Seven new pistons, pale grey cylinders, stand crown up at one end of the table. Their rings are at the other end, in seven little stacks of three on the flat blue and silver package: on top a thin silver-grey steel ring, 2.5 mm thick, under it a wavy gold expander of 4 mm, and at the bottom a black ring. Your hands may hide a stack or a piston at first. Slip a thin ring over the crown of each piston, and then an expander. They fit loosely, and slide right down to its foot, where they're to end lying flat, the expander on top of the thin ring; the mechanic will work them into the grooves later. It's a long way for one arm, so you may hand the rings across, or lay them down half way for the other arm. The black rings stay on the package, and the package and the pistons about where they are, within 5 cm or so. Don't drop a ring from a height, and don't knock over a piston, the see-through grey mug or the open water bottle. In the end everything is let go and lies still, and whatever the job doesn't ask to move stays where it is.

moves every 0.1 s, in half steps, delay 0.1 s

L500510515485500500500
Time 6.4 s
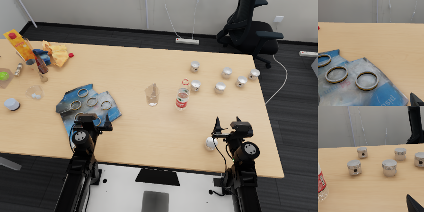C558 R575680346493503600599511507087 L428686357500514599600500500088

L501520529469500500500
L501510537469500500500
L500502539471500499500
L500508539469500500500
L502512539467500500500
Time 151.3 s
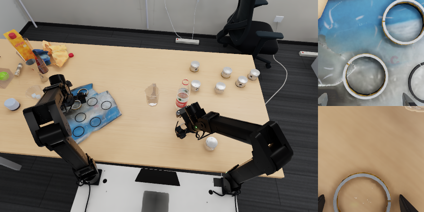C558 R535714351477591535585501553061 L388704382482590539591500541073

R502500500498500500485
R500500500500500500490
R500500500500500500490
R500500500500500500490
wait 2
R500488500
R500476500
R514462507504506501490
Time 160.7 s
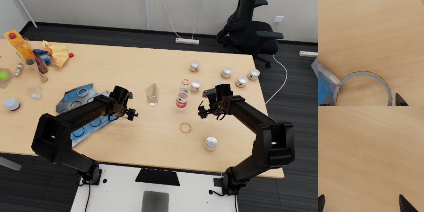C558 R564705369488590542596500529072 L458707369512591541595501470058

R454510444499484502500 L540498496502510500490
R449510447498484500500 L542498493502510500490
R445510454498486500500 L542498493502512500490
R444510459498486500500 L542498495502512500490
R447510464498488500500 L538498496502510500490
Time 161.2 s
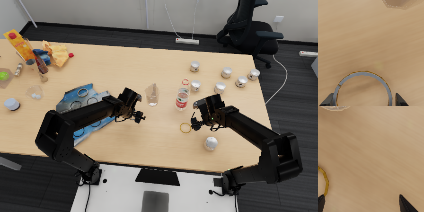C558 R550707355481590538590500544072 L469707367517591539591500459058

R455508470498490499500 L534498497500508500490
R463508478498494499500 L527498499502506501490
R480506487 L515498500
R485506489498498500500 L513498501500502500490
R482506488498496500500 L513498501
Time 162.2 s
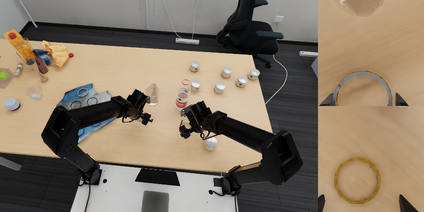C558 R538709349478591536586501552072 L478708365519591538588500453058

R488506493498498500500 L508498500502504500490
R495504495 L506498500
R499504496 L504498501
hold
hold
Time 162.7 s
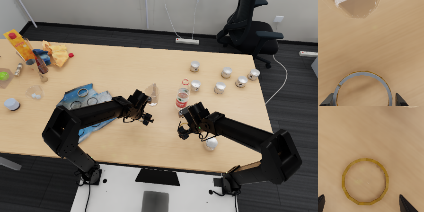C558 R537709348477591535585501553072 L479707365520590538588500452058

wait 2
R496516509500486498500 L512500499500504500490
R491530521500474498500 L526500495500506500490
R488530519500466500500 L533500493500508500490
R489522515503464503500 L534498495500508500490
R492510508503474503495 L534498495500508502490
R495504503500488502495 L531500494500508502490
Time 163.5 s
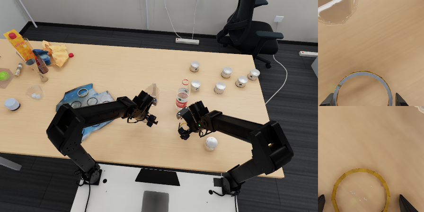C558 R536715352471591530573501568071 L486708364523590536584500446058

R497504497498496500475 L531500492500508500490
R499504496498498500478 L530500494500508500490
R501502496498498499488 L533500493500508500490
R501502496498498499488 L533500493500510500490
R500490494498498499488 L533500493500510500490
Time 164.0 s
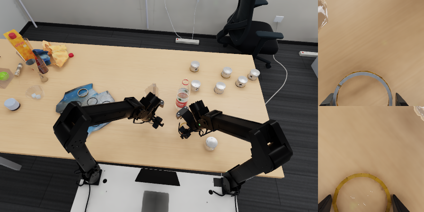C558 R535715352470591530572500569058 L494708362525590534580501440058

R500478494 L533500493500510500490
R517462504500506502490 L533500493500510500490
R531450517507516504490 L533500493500510500490
R550460524509522504490 L533500492500510500490
R563474527509522502490 L535500491500510500490
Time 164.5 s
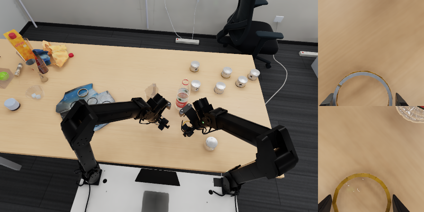C558 R541708353471590534576500565058 L502709360528590533575501434058

R568484530509522502490 L535500491498510500490
R568486530509522502490 L533500492498510500490
R561482536509520504490 L530502490498510500490
R559480543512520505490 L532502490498510500490
R556476548512520505490 L534502489500510500490
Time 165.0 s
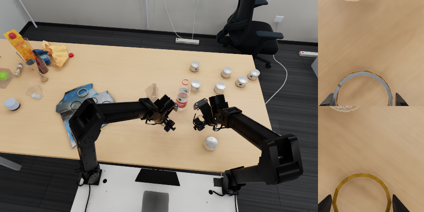C558 R557706359478588542588499548058 L510709359530590531570501429058

R555474552514520505490 L532500490500510500490
R554474556511520503490 L533500492500510500490
R552474557511520503490 L533500492498512500490
R548474560513520503490 L532502490498512500490
R547474560511520503490 L532502490498510500490
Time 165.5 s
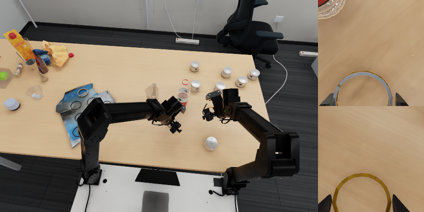C558 R570703371484585551594498533058 L518709357533590528565500424058

R546474565511522503490 L532500490498510500490
R546474567513522503490 L532500490498512500490
R542478568513524503490 L532500490499512502490
R541480570513524503490 L532502490500510502490
R538484575511524503490 L532502488500510500490
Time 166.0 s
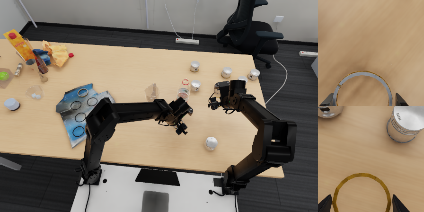C558 R579700385491581558599499517058 L527710355534590525559501419058

R536486575511524503490 L530502490498510500490
R532488576513524503490 L531502492498510500490
R529490573513524501490 L529506491498510500490
R522488552511518501490 L518504491498508500490
R519488543509514502490 L511508493498508500490
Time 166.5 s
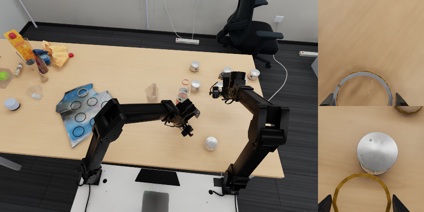C558 R585701399499578562600500502058 L533711353536590523554500416058

R517488541508514500490 L507510496500506500490
R517488541508514500490 L508512498
R515486535508512500490 L508510498500506500490
R512486530508510500490 L505508497
R507492521508506500490 L503506497
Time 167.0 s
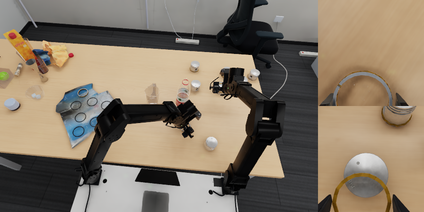C558 R587701407504577564600501493058 L534714353536591522550501414058

R506498515506504499490 L504506499
R505502513506502499490 L504508499
R505504511 L501510498
R505502511 L501508498
R504496509 L501506498
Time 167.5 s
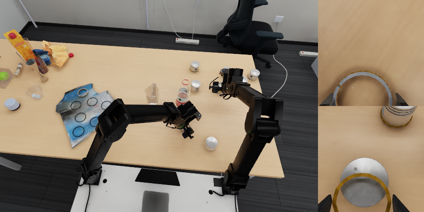C558 R587704408504576565600501493058 L534715353536591522550501414058

R504492507
R504490507
R504490507
R504490507
R503492505
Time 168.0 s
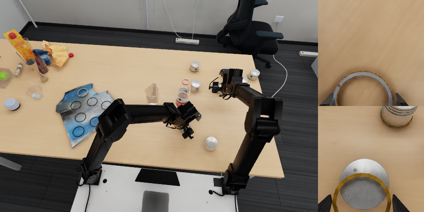C558 R588704409504575566600501492058 L535716353536591521550500413058

R503494503
R502494501
R500496502
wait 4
R501500504 L500500500500500500516
R502502508 L500500500500500500516
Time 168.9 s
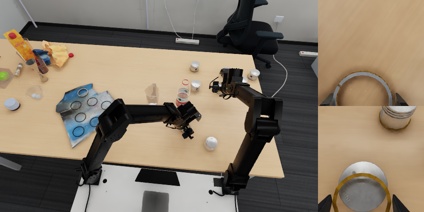C558 R588703409505575566600501492058 L535716353537591521550500413062

R502504510 L500490500500500500511
R501510510 L498480500
R501512510 L491460504500494500500
R502512510 L486440508502488500500
R501508506 L467448517501482498500
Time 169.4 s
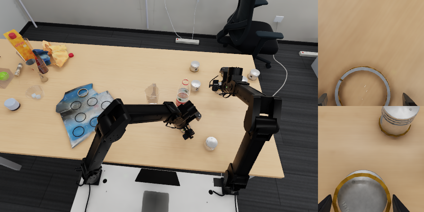C558 R588703412505574567600501492058 L534713352536591521550500413072

R500506502 L448468524502480500500
R500506500 L435488527500478502500
R500508500 L435492527500480500500
R500510498 L439488526501480498500
R500508498 L443488527503480497500
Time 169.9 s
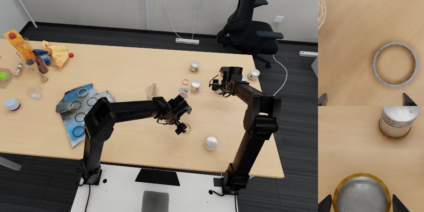C558 R588704413505574567600501492058 L521708357532591525562500421072

R500506500494500501490 L443488527503480497500
R500506502490500501490 L441490528504482499500
R500506502484500502490 L440490530502482500500
R500508502480500501490 L440490530502480500500
R500514498478500502490 L439490528501480498500
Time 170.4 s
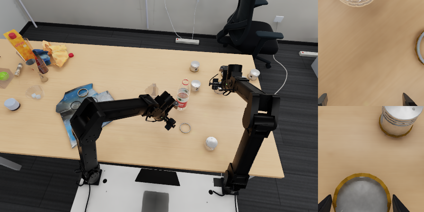C558 R589704414504579561600501492058 L505707363528591530573501431072

R499520494476500502490 L441490526503482497500
R498522492480500503490 L441490526504482499500
R498520492484500502490 L441492526502482500500
R499520494490500501490 L439492526502482500500
R499518496 L439492526502482500500
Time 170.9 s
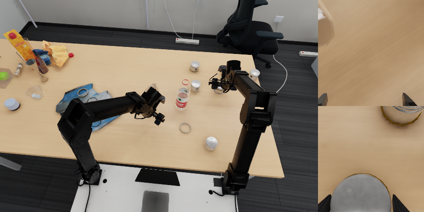C558 R588708414503586550600501492058 L492707367524591534581501441072

R500514498496500501515 L441492526501482498500
R500508498498500500515 L440492524501482498500
R500492498500500500511 L442494523502482500500
R500476498 L442494523502484500500
R496450493498496500500 L440494524502484500500
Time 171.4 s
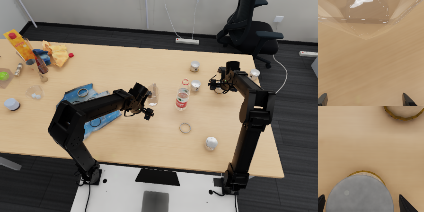C558 R588709413503588548600501492072 L476706373518591537589500455072

R491428488498490500500 L438492524502484500500
R473446468500484500500 L440492524502484500500
R456476449498482500500 L440494524502484500500
R444498442496482499500 L440494522502484500500
R443502447498482500500 L440494522502484500500
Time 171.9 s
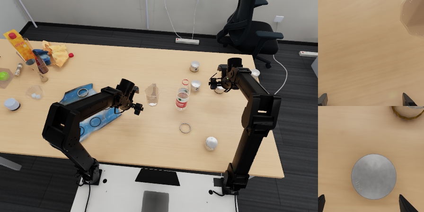C558 R582700405499589546600500501072 L461706379513591540595501468072

R449502447500482500500 L440494524502484500500
R453502446500484500500 L440494522502484500500
R456502443502484500500 L441494521502484500500
R458504441502484500500 L442494523502484500500
R460504440500482500500 L441492526502484500500
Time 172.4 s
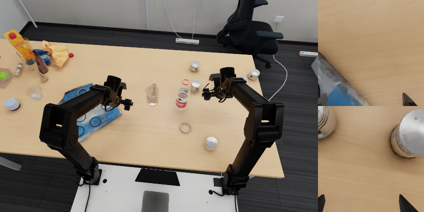C558 R572702390494589545599500513072 L447705383507591541598500481072

R462504440500482502500 L439492526502484500500
R463504437500482502500 L440496524500484500500
R465504437500482500500 L440496524500484500500
R463506437500482500500 L440496522500484500500
R461508438500484500500 L440496522500484500500
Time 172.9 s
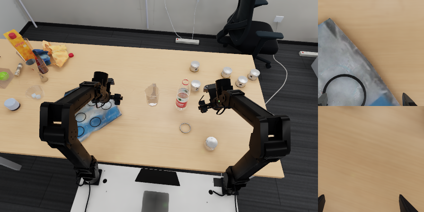C558 R565704376489590543597500524072 L433705389502591542600500494072

R455508439498484500500 L439496520500484500500
R453508444498484500500 L439496520500484500500
R449508447498484500500 L440496522500484500500
R446508450498486500500 L440496522500484500500
R441508457498486500500 L439496520500484500500
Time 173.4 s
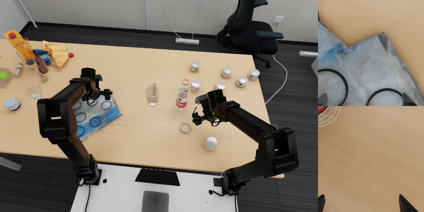C558 R554706362484590540593500538072 L419705394496590543600500508072

R439510464498486500500 L439496520500484500500
R436510469500488500500 L440496522500484500500
R437510471500488500500 L441496519500484500500
R460508481498494500500 L462498512500490500500
R471518485498494499500 L466498511500490500500
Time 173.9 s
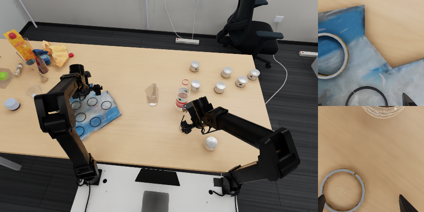C558 R539708353478590537587501549072 L404705399491590542598501521072

R472526487498492499500 L464496513500490498500
R469526485498490499500 L460496512500488500500
R482516492 L474496505498492500500
R493510498 L481496505498494500500
R498510499 L479496505500492500500
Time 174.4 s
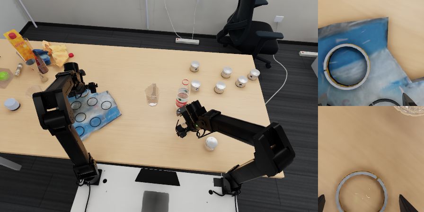C558 R535712351478591535585500553072 L398705402489591541597501525072

R498510499 L476498504500492500500
R500508498 L478496504500492500500
R500508498 L479496505500494500500
R499508496 L481496505500494500500
R500508498 L483496504500494500500
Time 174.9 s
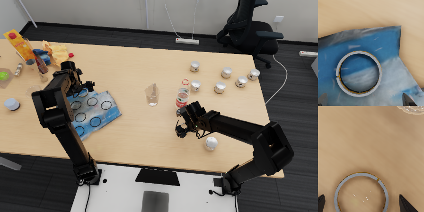C558 R535713351478591535585501553072 L394705403487591541596500529072

R500508498 L486496502
R500506498 L490496501
R500504498 L494498500
L496498501
L498496499
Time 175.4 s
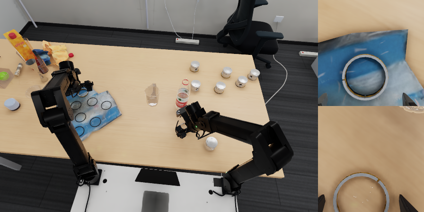C558 R535714351478591535585501553072 L392705403487591540595500530072

L498496500
L496496501
L496496501
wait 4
R500500500500500500473
R500500500500500500473
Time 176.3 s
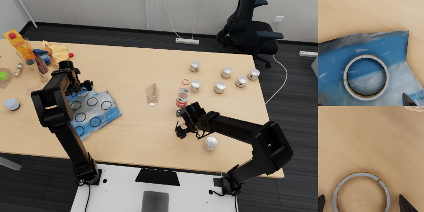C558 R535714351478591535585501553061 L392704404487591540595500531072

R500500500500500500485
R500500500500500500490
R500500500500500500490
R500500500500500500490
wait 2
R500488500
R500476500
R514458505503500503490
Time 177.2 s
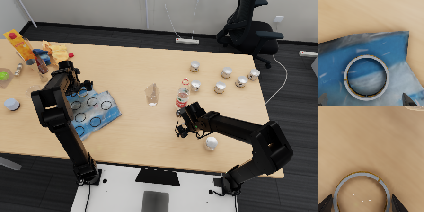C558 R535713351478591534585501553057 L392704404487591540595500531072

R529448509505498505490
R549454514505496503490
R560466518505494503490
R564474517503494503490
R563474519505492505490
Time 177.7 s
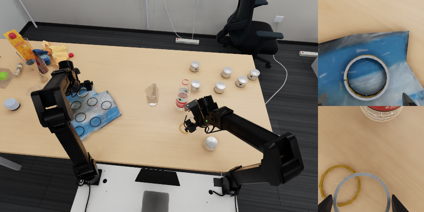C558 R547704355475589539585501552057 L392704404487591540595500531072

R559474522505492505490
R558472524505490505490
R556472531505490505490
R550474535505490505490
R543476540505492505490
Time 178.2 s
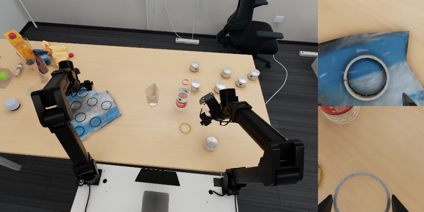C558 R562698363471586542584502555057 L392704404487591540595500531072

R541476545505492505490
R534476553506492507490
R527476557506492507490
R516480562506492507490
R508482564506492507490
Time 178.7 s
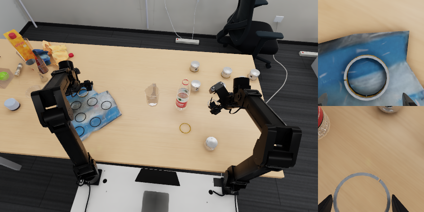C558 R571693377466583545582502558057 L392704404487591540595500531072

R499488566506494507490
R493494568506494507490
R483500569506494507490
R474502567508494506490
R465504565508494506490
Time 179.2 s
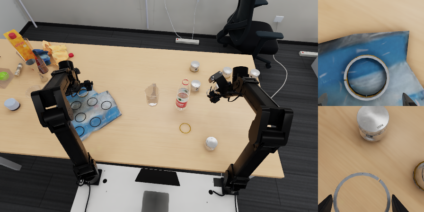C558 R569694393462580546579502561057 L392704404487591540595500531072

R463506565508496506490
R463508563508496508490 L498508509
R465508557508496506490 L498516517
R475502539505498505490 L498514517
R479500532505498505490 L500510515
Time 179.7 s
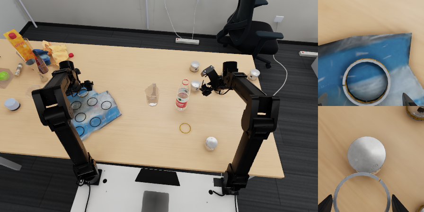C558 R562699407459577548578502563057 L391707405487591539595500531072

R481500532505498505490 L499510513
R481500530505498505490 L501512510
R482498525505498505490 L500512508
R487494520505498503490 L500508508
R491494515 L501506506
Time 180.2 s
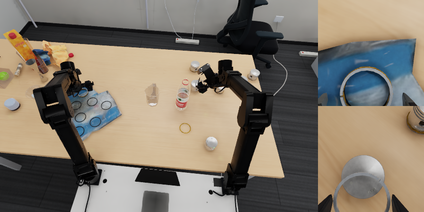C558 R559700412458576550577502563057 L391709407487591540595500531072

R492498508 L503508503
R493504506 L503510503
R495508505 L502512501
R497510505 L502514501
R497506503 L502508501
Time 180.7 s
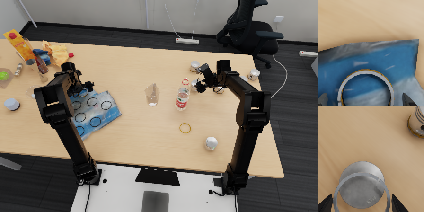C558 R558703414457575550577502564057 L391711407486591540595500531072

L502506501
R499496502
R499496502
hold
R499496502
R498496500
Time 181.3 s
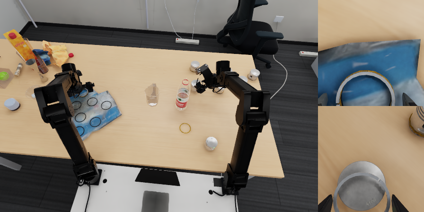C558 R557703414457575550577502564057 L391712407486591540595500531072

R498496500
hold
hold
R497502503 L500500500500500500474
R495506505 L500500500500500500474
R493510506 L500500500500500500485
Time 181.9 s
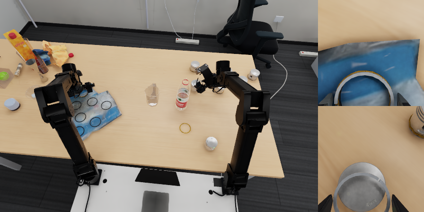C558 R557703415457574551577502564057 L391712407486590540595500531058

R491510506 L500500500500500500489
R492508508 L500488500500500500489
R494506508 L500476500500500500489
R497504505 L506464499500504500490
R501502504 L514454497500508500490
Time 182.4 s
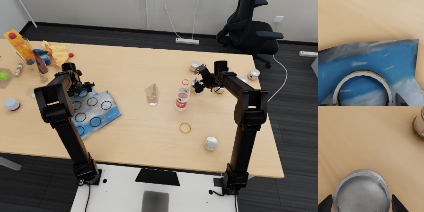C558 R555705416456574550577502564057 L391710407487591539595500531058

R501502504 L527462491500512500490
R502504501 L536474487502512500490
R502504500 L541486483500512500490
R502504500 L540490486500512500490
R500506502495500497490 L540490488502512500490
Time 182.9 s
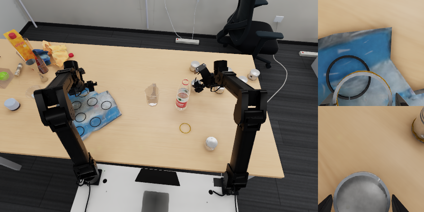C558 R555704416456574551577502564057 L398705404489591540597501525058

R499506502493500496490 L540490486502512500490
R498508500487500491490 L538490488502512500490
R498508499484500487490 L539492490504514499490
R499514496481500484490 L541494490504514499490
R502518493481500484490 L541492490502512501490
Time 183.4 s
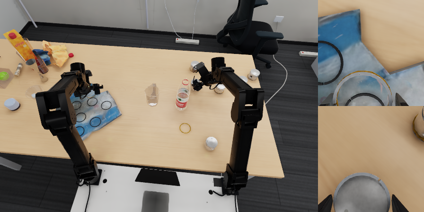C558 R554705418460580545577502563057 L407705401493591541599500516058

R504522491484498487490 L541492490502512501490
R504522491487498491490 L536492489502512501490
R502520493492500494490 L536494487502512500490
R500520494495500495490 L536494487502512500490
R501514496497500497517 L538494486502512500490
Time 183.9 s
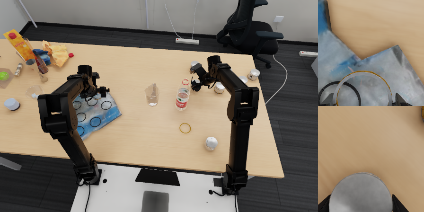C558 R554709417466586538577502563057 L416705397497591541600500507058

R503510495498498499517 L540494488504512499490
R503492495498498499511 L538494488504512499490
R503478495 L538494486502512500490
R507454494 L538494486502512500490
R512440489498502499500 L539496484502512500490
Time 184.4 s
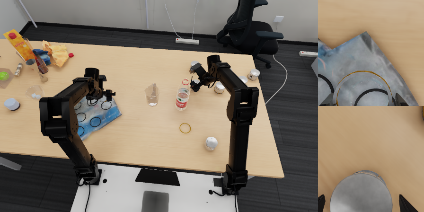C558 R554706417467587536577502564072 L427705393501591541600500497058

R535448476 L537496484502510500490
R555464465498504499500 L537496484502510500490
R566486458 L535496485502510501490
R565496456498502499500 L535496485502510501490
R551498450 L535496485502510500490
